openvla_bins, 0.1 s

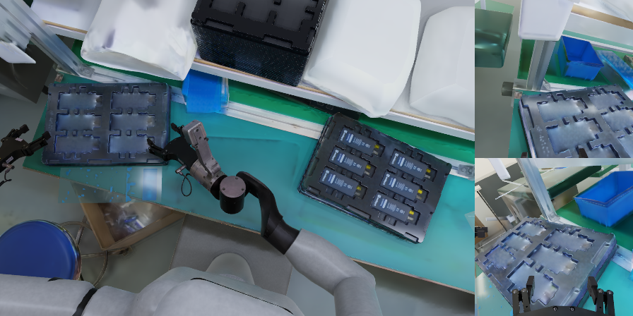R -192 -58 929, -71 -57 41, 70 -55 45, 71. L -530 -64 931, 40 -65 64, 92 25 -31, 71. Camera 998, 0 -19 -98

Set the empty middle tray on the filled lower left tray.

done
